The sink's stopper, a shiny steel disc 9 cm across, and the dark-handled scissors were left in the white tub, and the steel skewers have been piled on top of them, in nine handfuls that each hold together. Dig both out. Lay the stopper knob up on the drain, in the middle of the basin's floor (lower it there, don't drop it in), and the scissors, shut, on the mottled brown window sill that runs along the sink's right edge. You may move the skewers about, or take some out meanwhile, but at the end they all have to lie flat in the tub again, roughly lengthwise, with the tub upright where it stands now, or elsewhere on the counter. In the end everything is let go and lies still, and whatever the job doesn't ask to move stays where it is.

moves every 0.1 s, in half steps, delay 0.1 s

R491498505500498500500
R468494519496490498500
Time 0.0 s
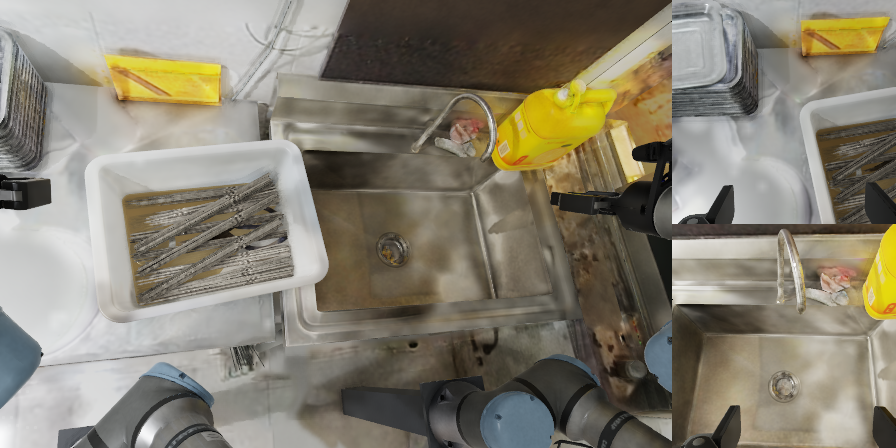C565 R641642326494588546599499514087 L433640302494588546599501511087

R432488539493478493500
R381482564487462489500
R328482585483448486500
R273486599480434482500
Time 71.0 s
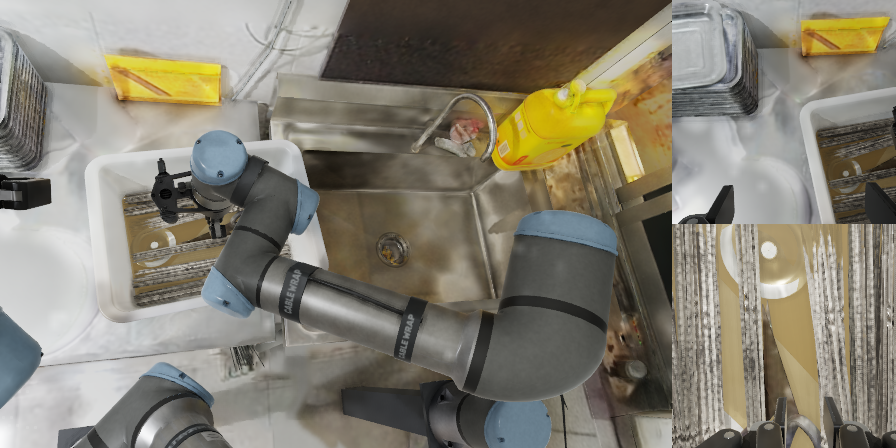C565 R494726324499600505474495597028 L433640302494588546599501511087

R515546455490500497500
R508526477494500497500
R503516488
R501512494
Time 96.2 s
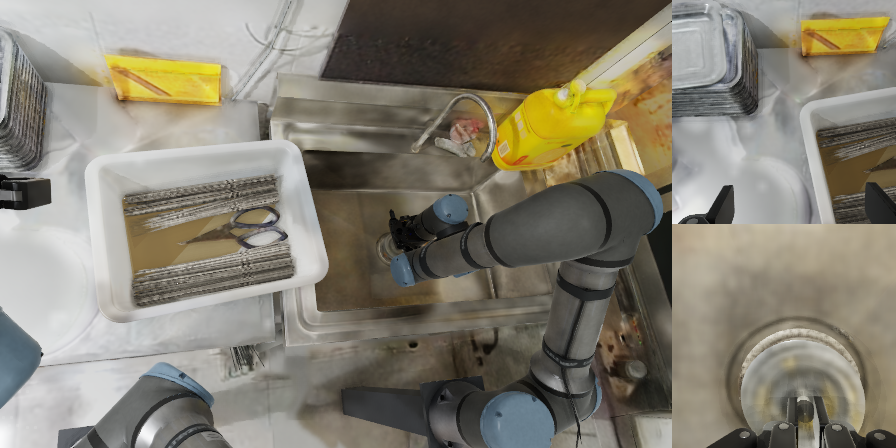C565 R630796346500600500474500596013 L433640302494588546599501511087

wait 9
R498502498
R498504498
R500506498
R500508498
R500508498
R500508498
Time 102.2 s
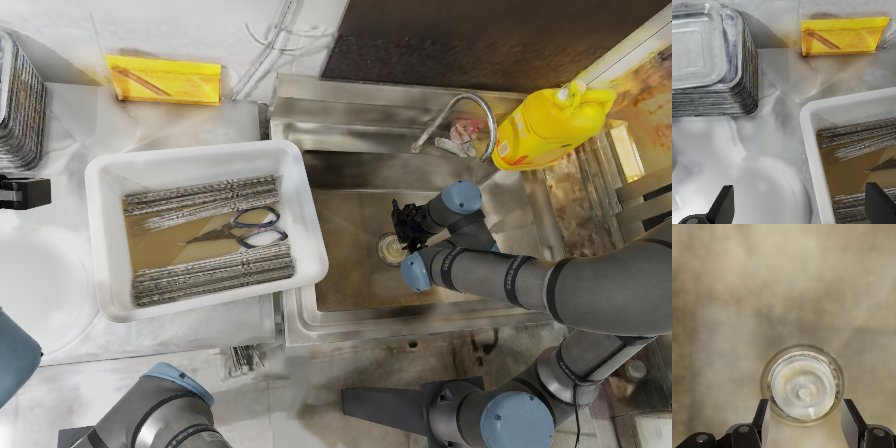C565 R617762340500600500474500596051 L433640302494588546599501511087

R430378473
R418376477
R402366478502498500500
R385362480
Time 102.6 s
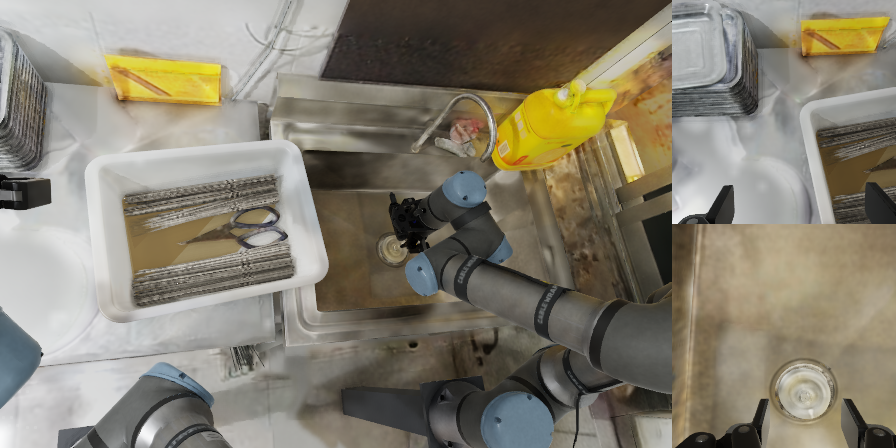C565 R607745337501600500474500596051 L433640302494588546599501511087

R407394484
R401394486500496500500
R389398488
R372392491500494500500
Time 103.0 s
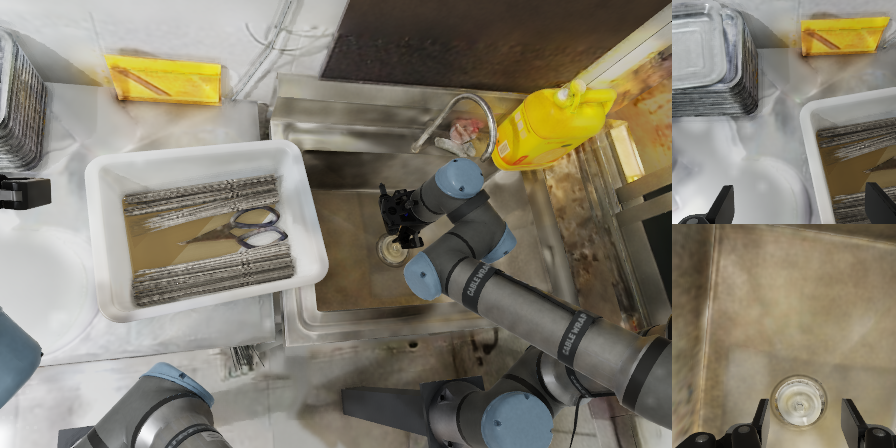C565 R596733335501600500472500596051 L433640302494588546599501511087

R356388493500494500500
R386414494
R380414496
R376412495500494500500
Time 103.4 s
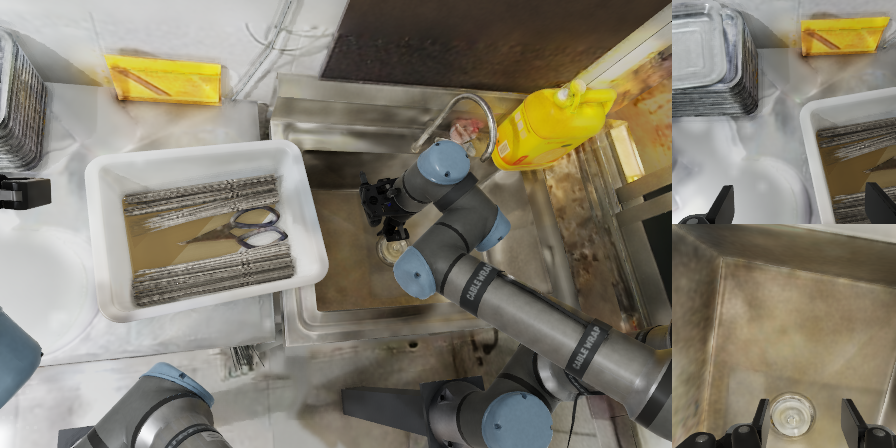C565 R579720334501600500470500595051 L433640302494588546599501511087

R362404496
R350396496500494500500
R382420496
R378418495500496500500
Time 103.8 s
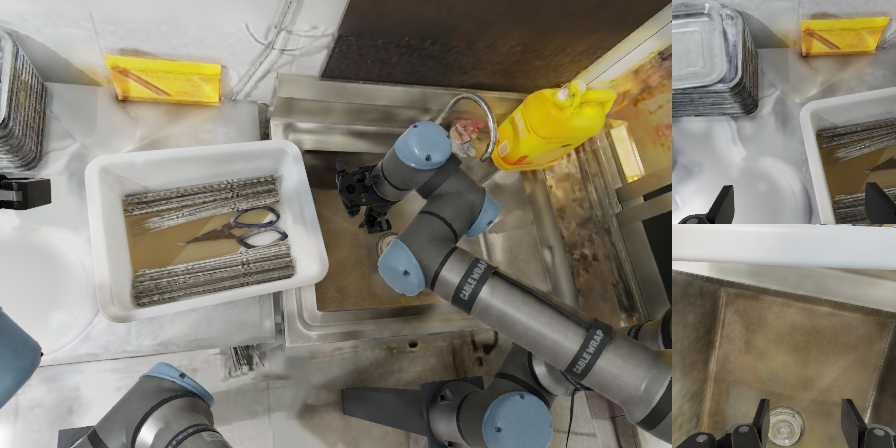C565 R563708334500600501468500595051 L433640302494588546599501511087

R374416495500494500500
R362406496
R350398494500494500500
R382422496
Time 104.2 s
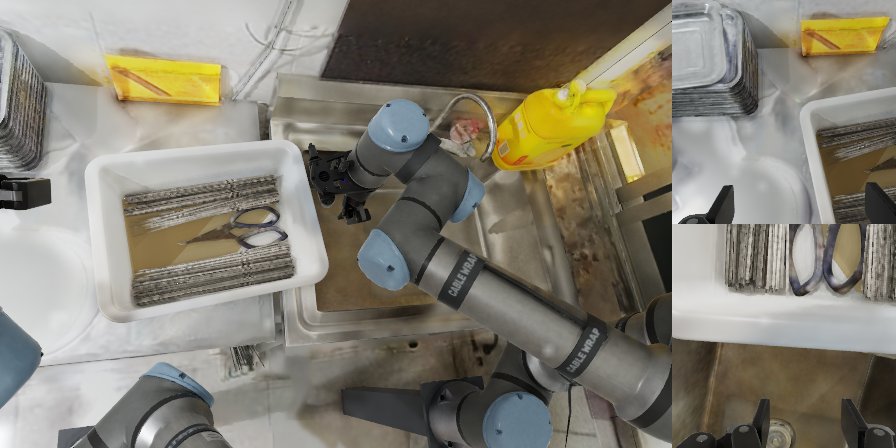C565 R550699334500600501466500594051 L433640302494588546599501511087

R378420495
R414444497
R438462498
R464478498
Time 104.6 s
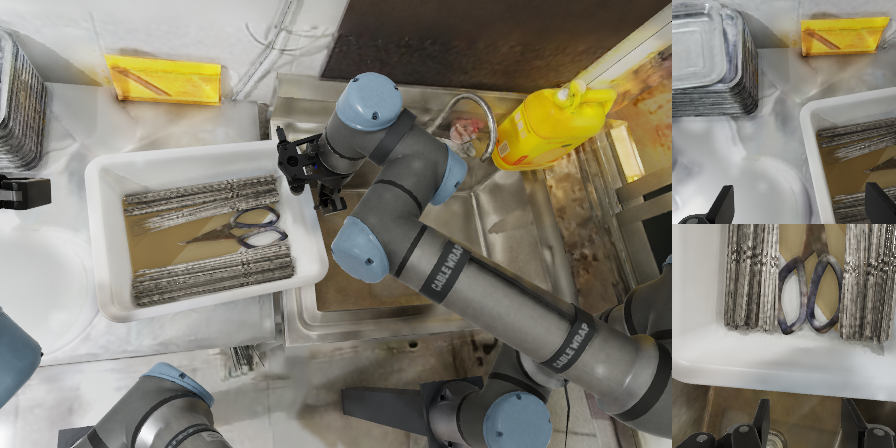C565 R537690333500600501465499594051 L433640302494588546599501511087

R480490500
R490498501
R494500501
R496502500
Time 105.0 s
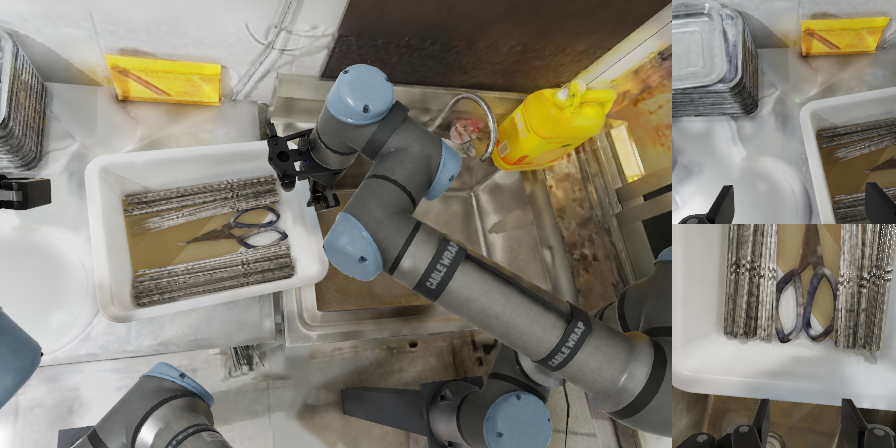C565 R535688333500600501465499594051 L433640302494588546599501511087

hold
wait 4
R478526502
R420592498500498500500
R351682486
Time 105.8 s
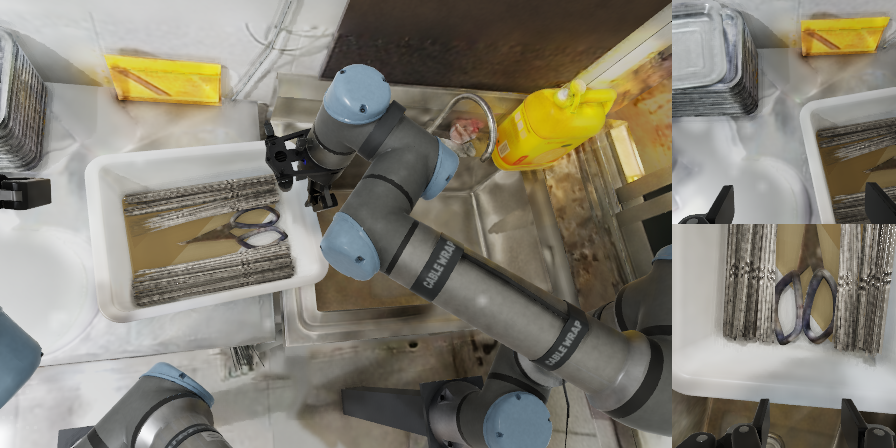C565 R533690333500600501465500594051 L433640302494588546599501511087

R363668486
R330728468
R372676473
R365704460
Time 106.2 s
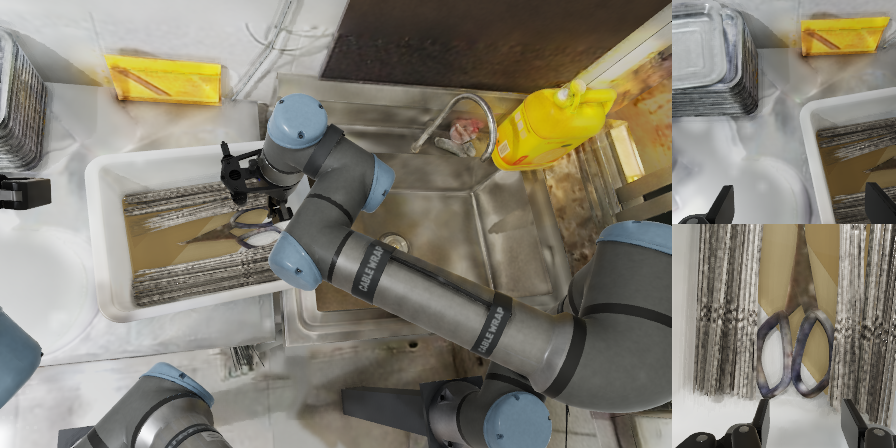C565 R515714331501600501464500593051 L433640302494588546599501511087

R388682458
R417640465
R446592476
R471550487
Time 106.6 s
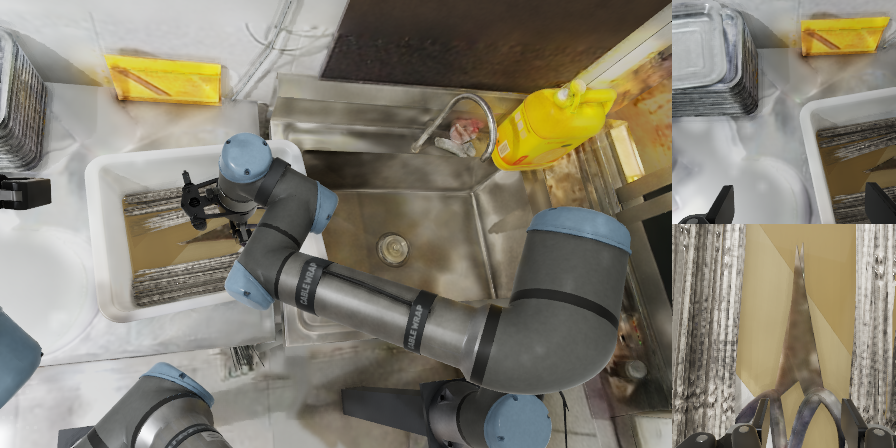C565 R502733326501600501464500593051 L433640302494588546599501511087

R485524494
R492510497
R496504500
hold
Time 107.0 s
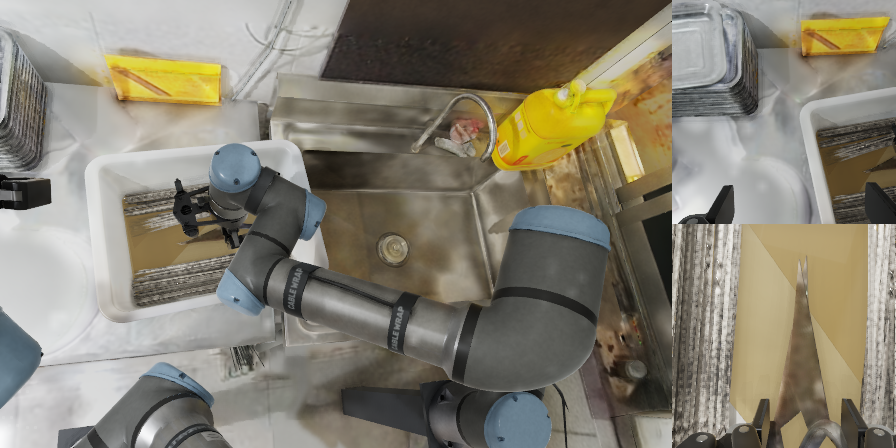C565 R501737326501600501464500593051 L433640302494588546599501511087

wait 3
R500500500
R500502498
R500504498
R500506498
R500508498
R500510496498498500500
R500510496
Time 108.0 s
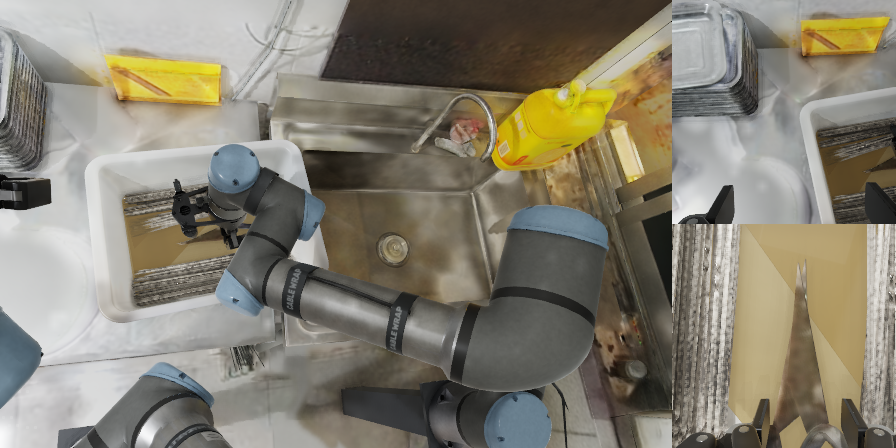C565 R500737326500600501464500593051 L433640302494588546599501511087

R502510498
R502510498
R502510500
R502510500
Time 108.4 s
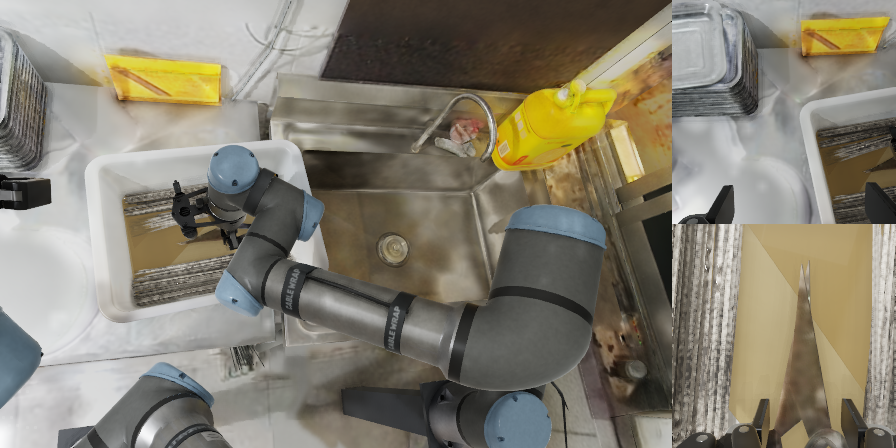C565 R500738325500600500463500593051 L433640302494588546599501511087

R502510500
R502512500
R502510500
R502510500
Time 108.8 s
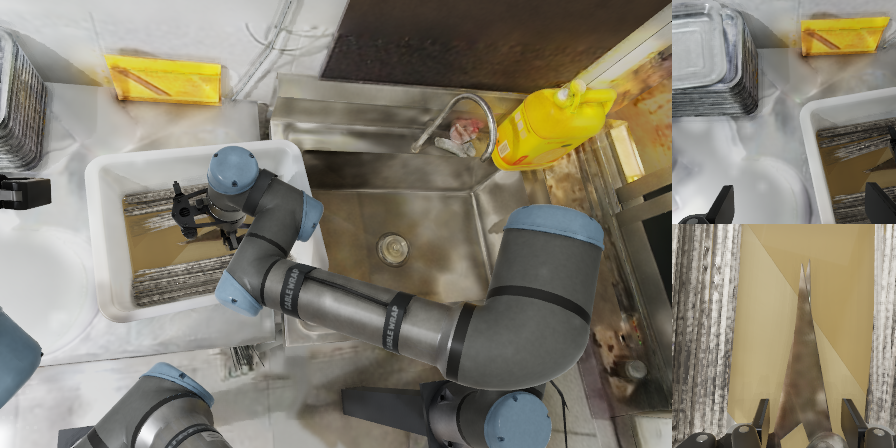C565 R500739325500600500463500593051 L433640302494588546599501511087

R504510500
R504510500
R504510500
R502510500
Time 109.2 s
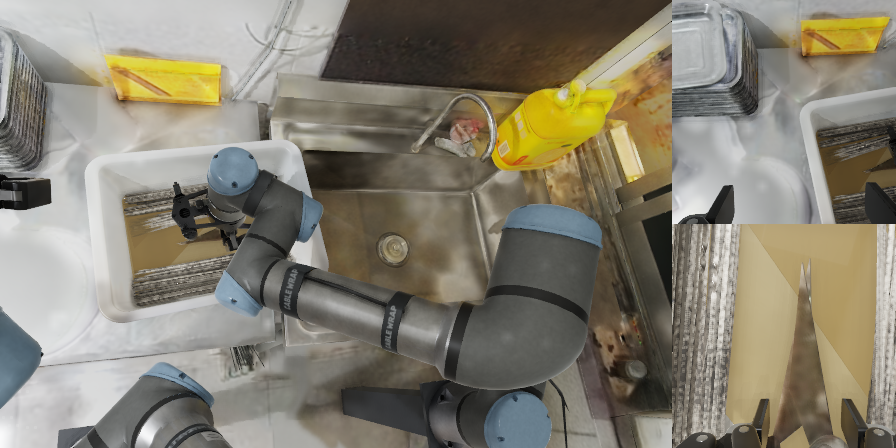C565 R500740325500600500463500593051 L433640302494588546599501511087

R502512500
R502510500
R502510500
R502510500
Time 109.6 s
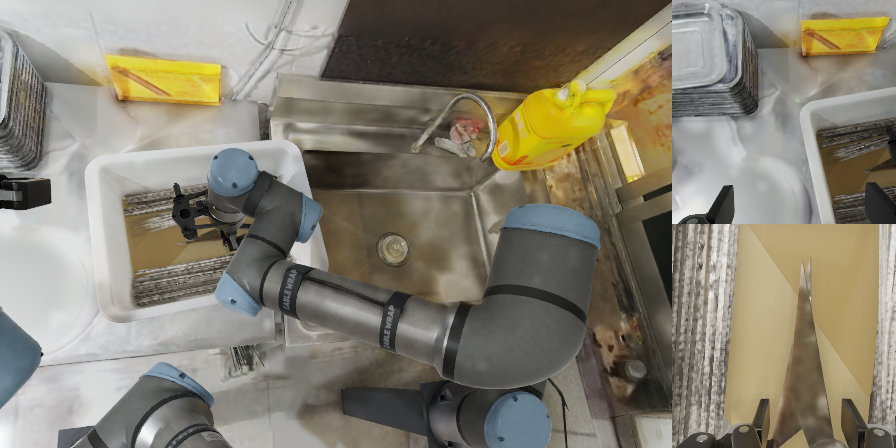C565 R500741325500600500463500593051 L433640302494588546599501511087

R502510500
R504512500
R500500500
hold
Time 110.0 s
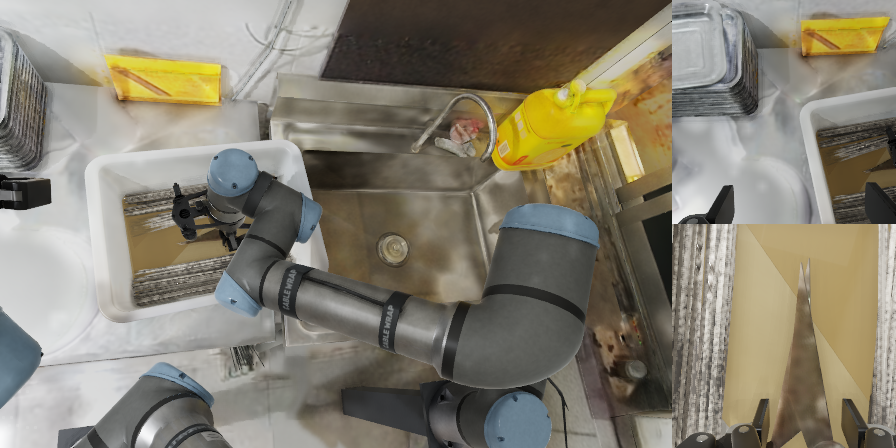C565 R500741325500600500463500593052 L433640302494588546599501511087

R500498500
R502496500
hold
hold
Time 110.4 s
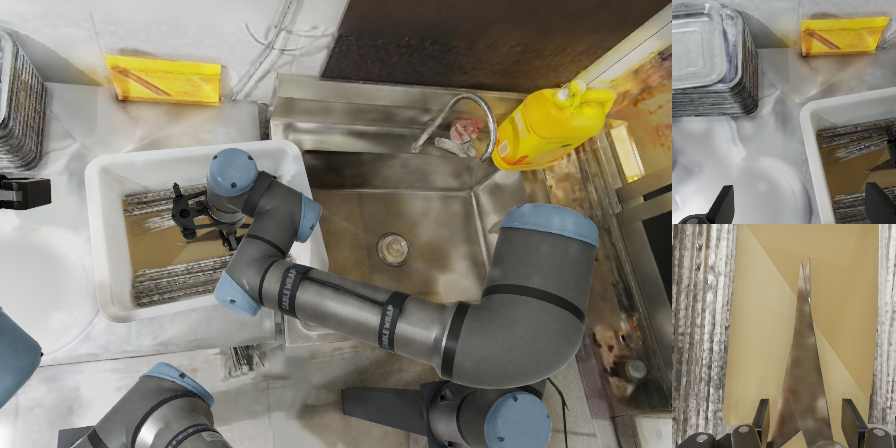C565 R500741325500600500463500593052 L433640302494588546599501511087

R504498500
R504498498
R504498498
R504498498
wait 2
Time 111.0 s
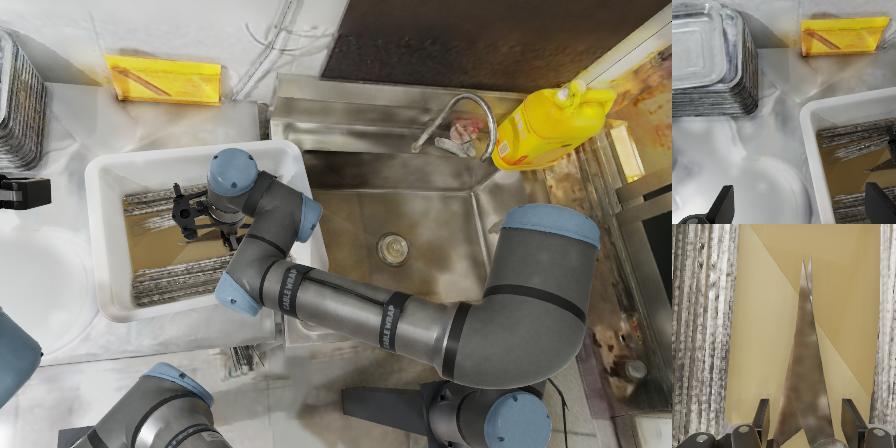C565 R500740325501600500463500593052 L433640302494588546599501511087

hold
R500500500502500500460
R500500502500500500460
R500500502500500500460
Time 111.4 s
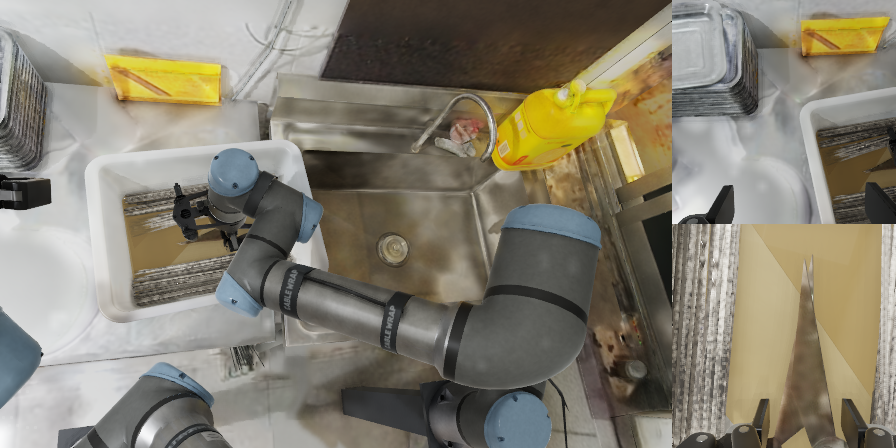C565 R500740325500600500463500593051 L433640302494588546599501511087

hold
R500500500500500500460
R500500500500500500460
R494494499494500499460
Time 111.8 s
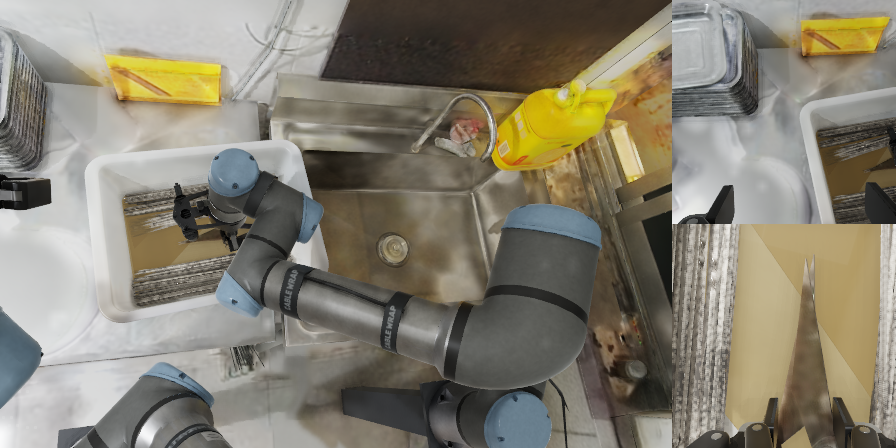C565 R500740325500600500463500593039 L433640302494588546599501511087

R486488499488500497490
R486482495473500493490
R487478493461500490490
R491472487457500487490
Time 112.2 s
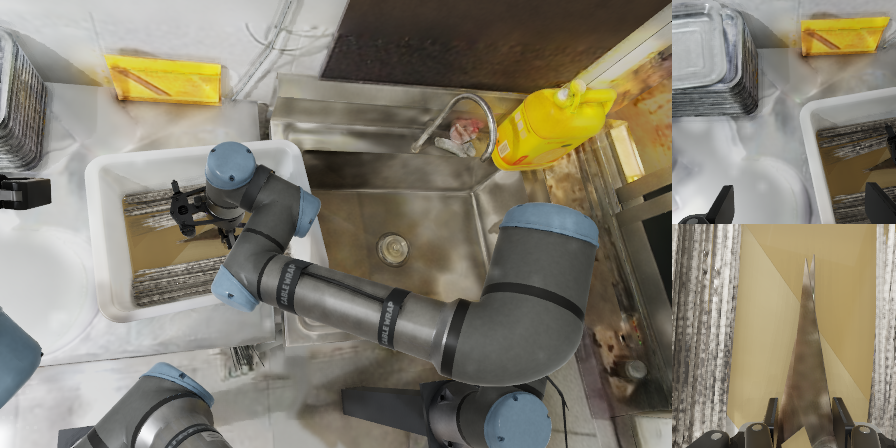C565 R499738325503600491463510593039 L433640302494588546599501511087

R496468483459500488490
R500444482475500493490
R502420484492500497490
R501386490512500503490
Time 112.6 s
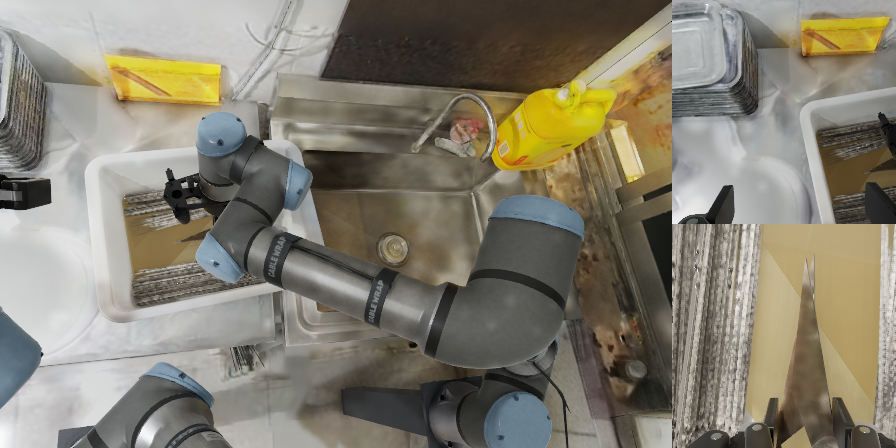C565 R498734323506597479464522591039 L433640302494588546599501511087

R500354498527500509490
R504334502535500510490
R514326503539500510490
R546334499531500509490
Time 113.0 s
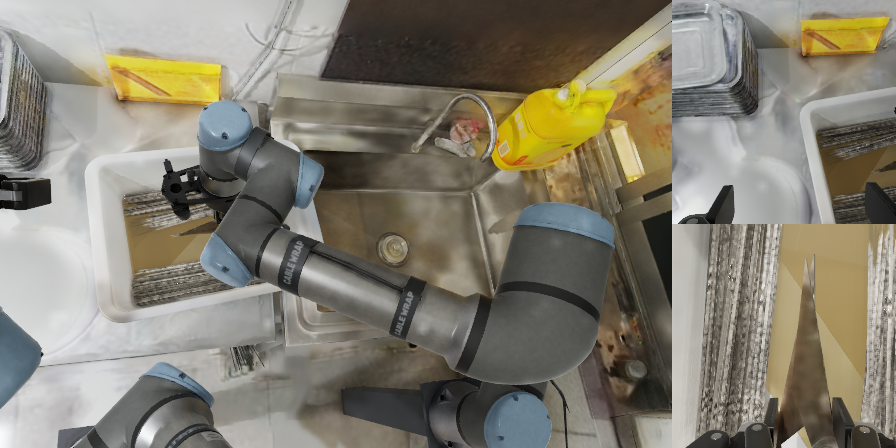C565 R498716323503599490463511592039 L433640302494588546599501511087

R577346494523500506490
R608362487516500504490
R628376483508500503490
R604410487
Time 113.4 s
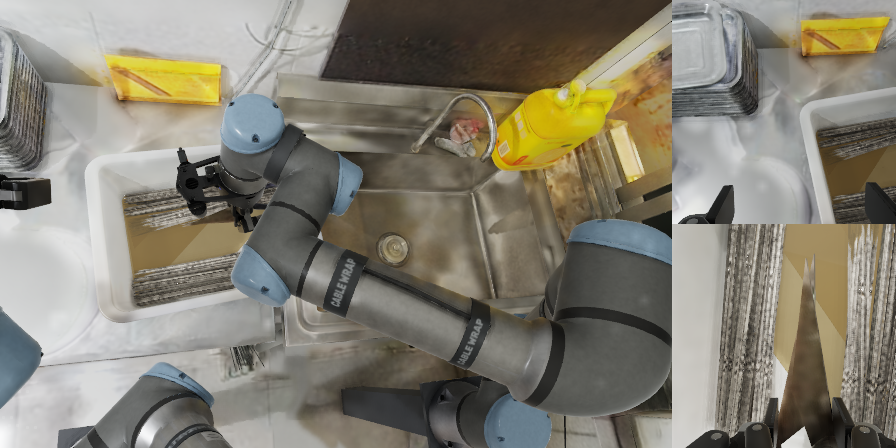C565 R508698322501600499463501593039 L433640302494588546599501511087

R575442492
R545468495
R524486497
R512494499
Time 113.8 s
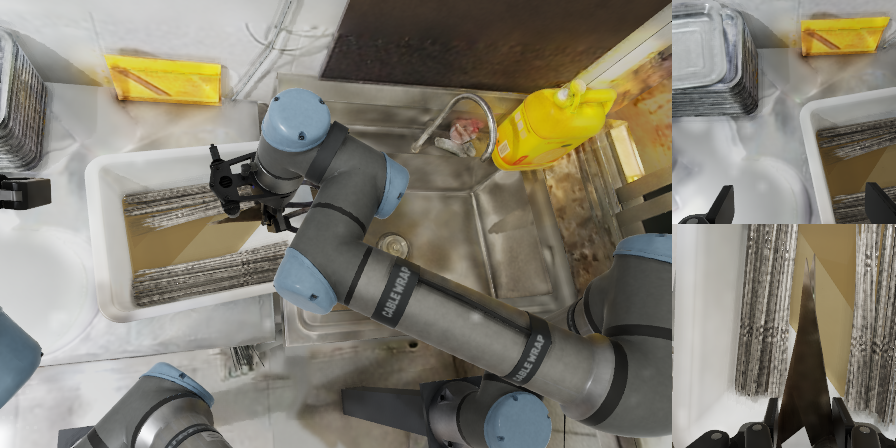C565 R517691321500600500463500593039 L433640302494588546599501511087

R506498499
hold
hold
R496502502
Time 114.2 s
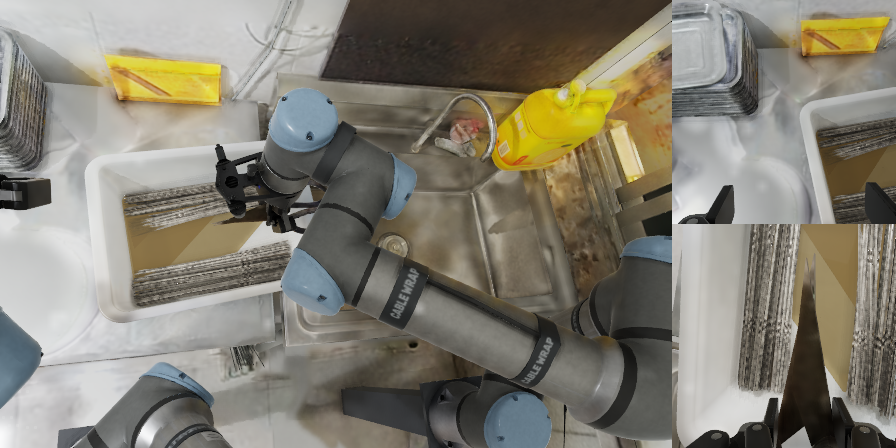C565 R518690321500600500463500593039 L433640302494588546599501511087

R496502502
R496502502
R496502502
hold
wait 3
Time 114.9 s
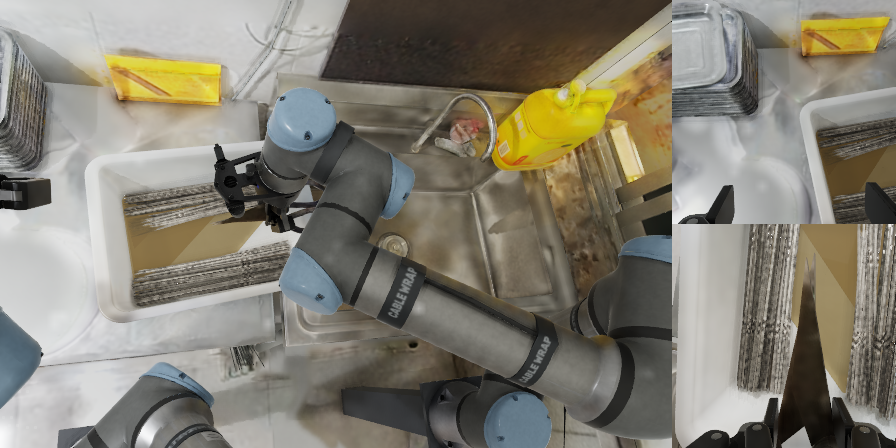C565 R517691321500600500463500593039 L433640302494588546599501511087

hold
R521496508500504500490
R581486531500510500490
R671476558500522500490
R778466577500534500490
R747472564500530500490
R820474553500538500490
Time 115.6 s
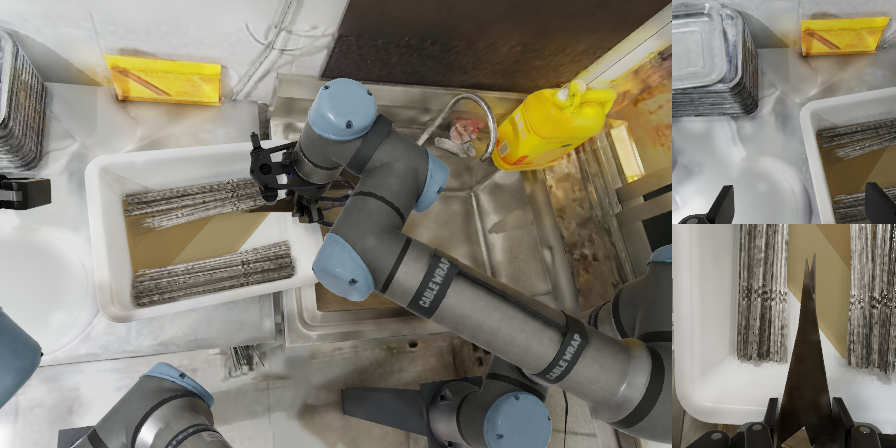C565 R539688329500600500472500596039 L433640302494588546599501511087

R746484532500530500490
R819490511500540500490
R747496500500530500490
R817508467500540498490
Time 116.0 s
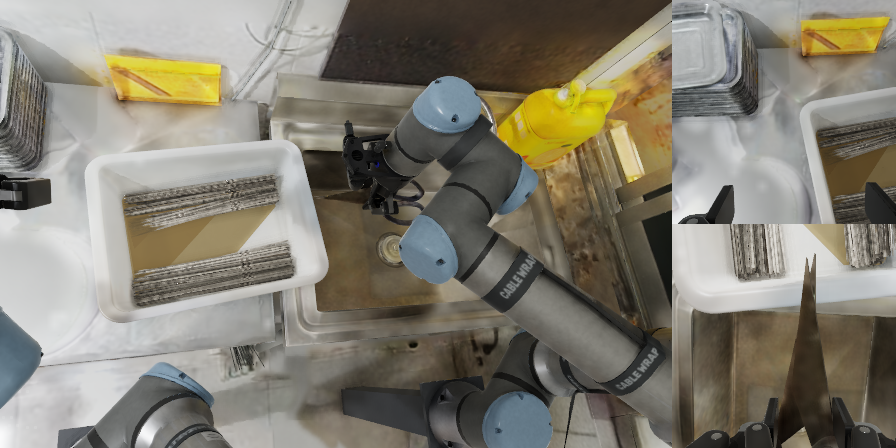C565 R572685333500600500487500599039 L433640302494588546599501511087

R743510465500532498490
R799528427500540498490
R726526435500532500490
R766544397500540500490
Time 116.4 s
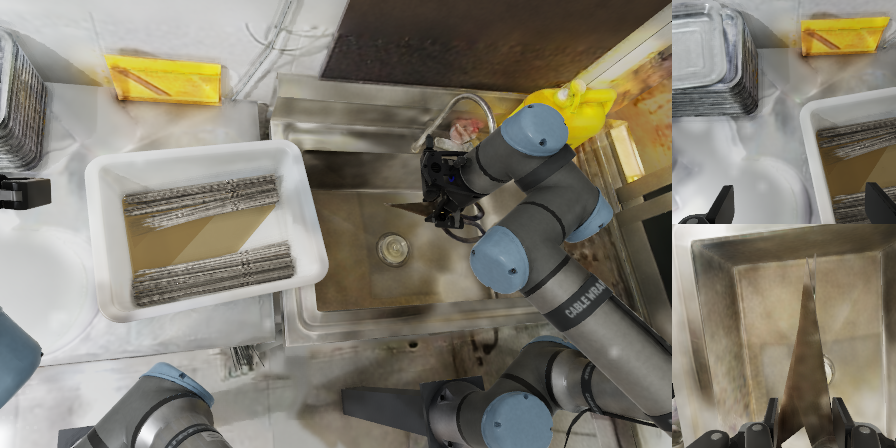C565 R606687328500600500502500600039 L433640302494588546599501511087

R698536414500530500490
R719552382500536500490
R715564364500538500490
R669556385500530500490
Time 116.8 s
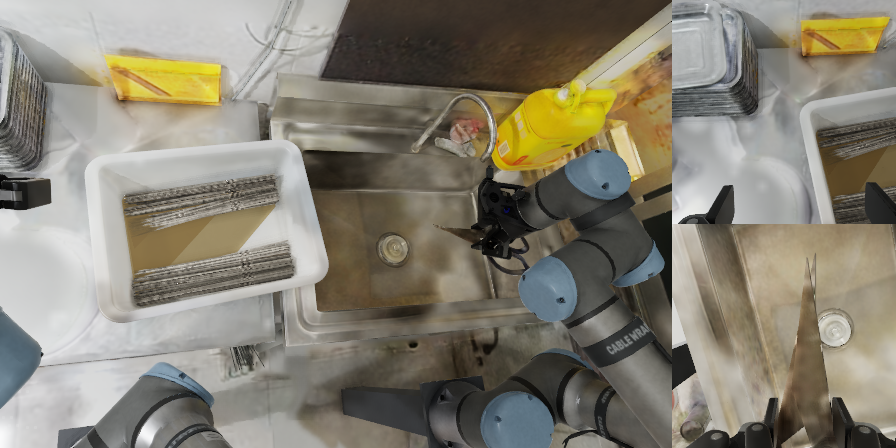C565 R632692316500600500516500599039 L433640302494588546599501511087

R649558385500530500490
R608548407500522500490
R573536433500516500490
R545524456500510500490
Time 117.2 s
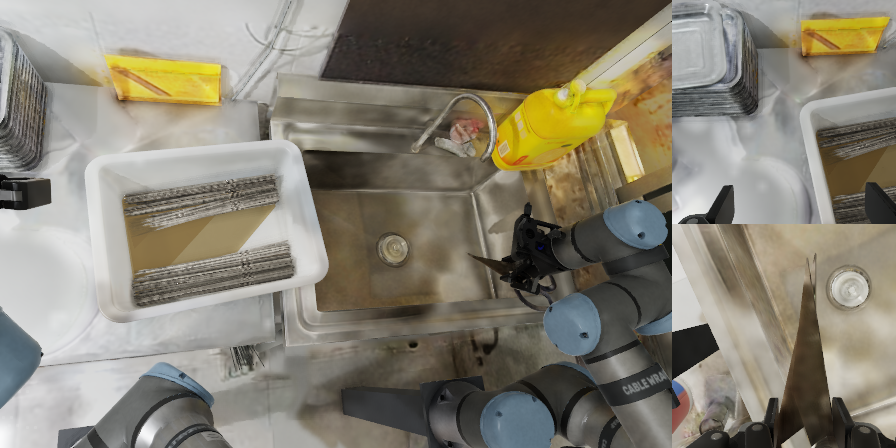C565 R650699303500600501528499596039 L433640302494588546599501511087

R525514474
R514508485
R507504493
R504502496
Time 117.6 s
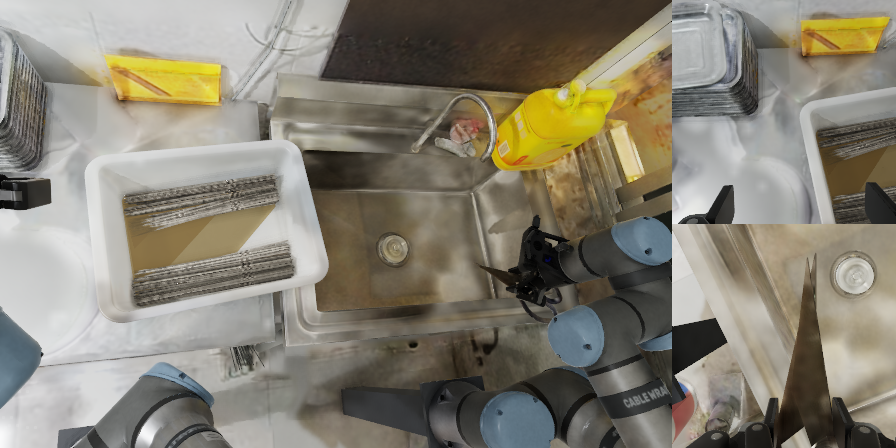C565 R652700301500600501530499595039 L433640302494588546599501511087

hold
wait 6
R501496508500502500490
R511492525500510500490
R529488553500522500490
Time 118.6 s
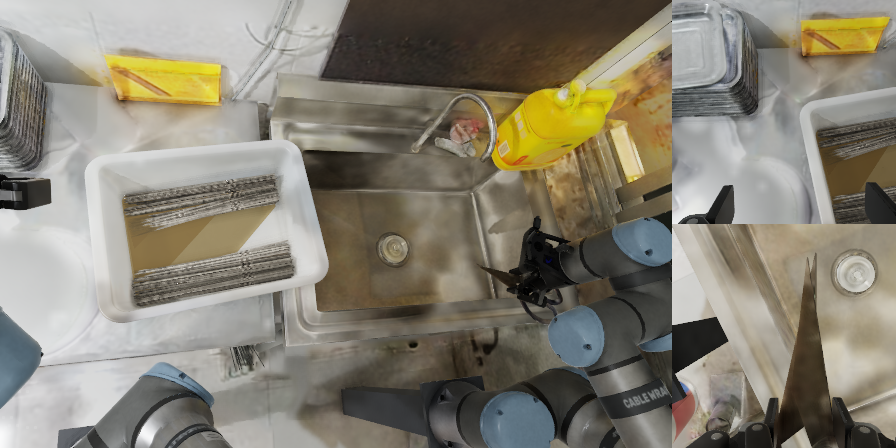C565 R652700301500600500530500595039 L433640302494588546599501511087

R553486588500538500490
R586488624500552500490
R625498654500564500490
R669516676500576500490
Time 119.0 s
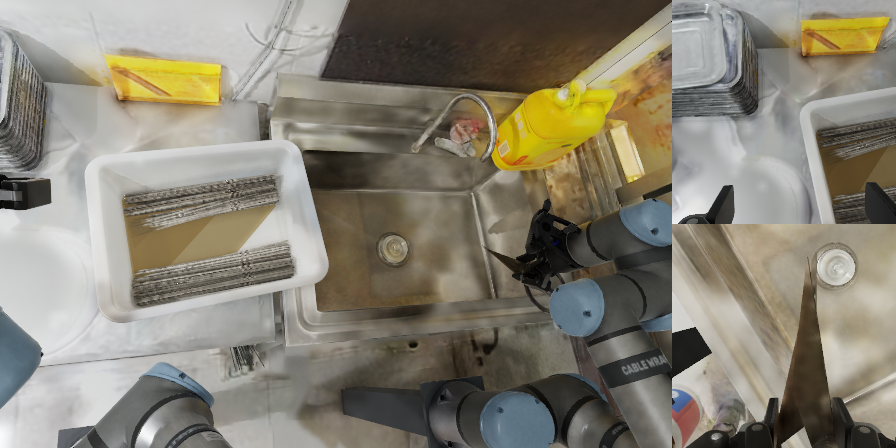C565 R661698315500600500548500588039 L433640302494588546599501511087

R644518640500560500490
R682540644500566500490
R721564638500570500490
R684558606500558500490
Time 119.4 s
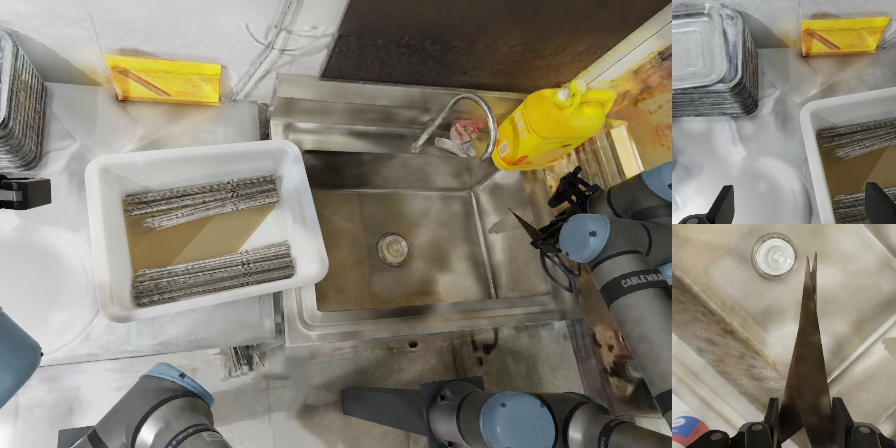C565 R679701331500600500568500573039 L433640302494588546599501511087

R725582600500564500490
R757606581500568500490
R711590558500554500490
R737610541500558500490
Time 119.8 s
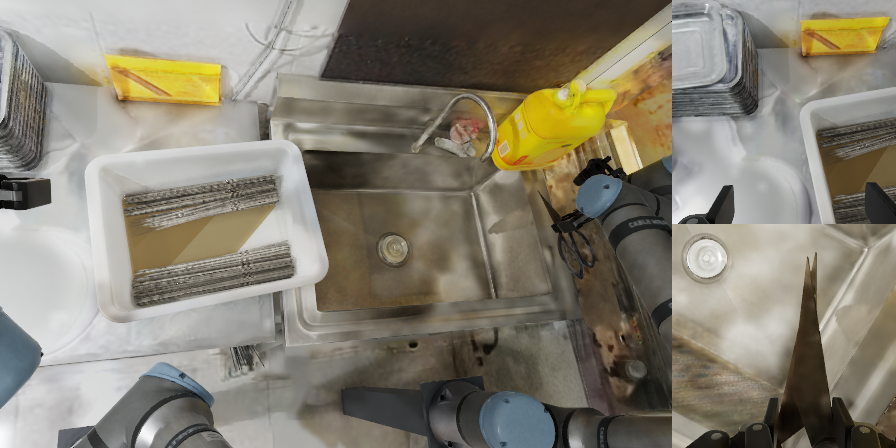C565 R706711343500600499585500553039 L433640302494588546599501511087

R743624519500556500490
R692600508500544500490
R692606494500544500490
R669598483502538500490
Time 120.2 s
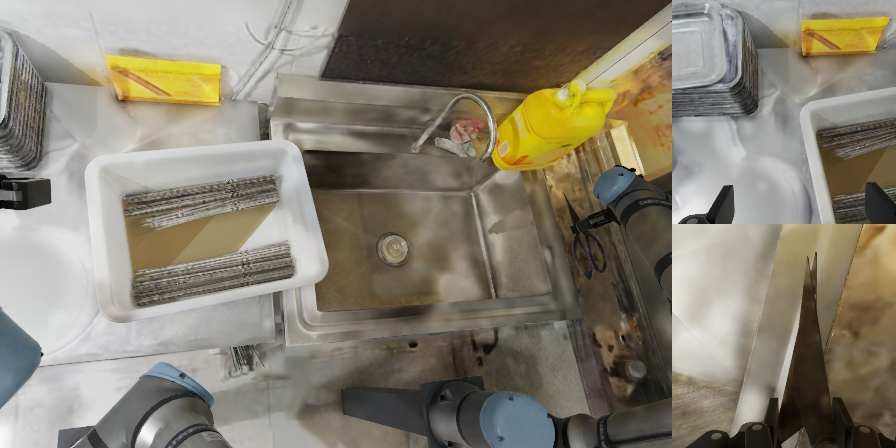C565 R731724346500600499594500534039 L433640302494588546599501511087

R639582482502532500490
R598558484502522500490
R560536488500514500490
R533518493500508500490
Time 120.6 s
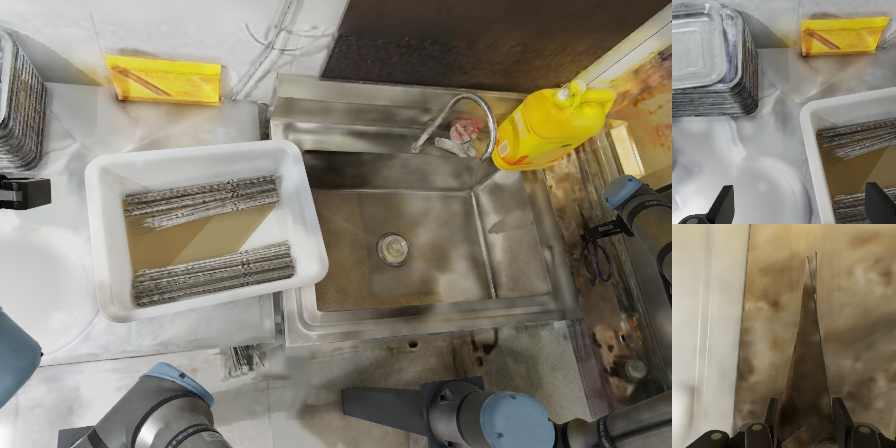C565 R747733344500600500597500522039 L433640302494588546599501511087

R517508496
R508504497
R504502498
hold
